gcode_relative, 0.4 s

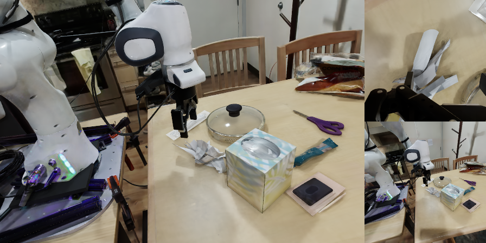R 369 -33 99, 0 1 -100, 49 87 1, 88. Camera 316 -590 478, 5 85 -53, 97 -17 -17

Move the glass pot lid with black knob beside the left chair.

G91 G1 X43.2 Y21.9 Z5.1 A-0.1 B-0.3 C3.2 S88.0
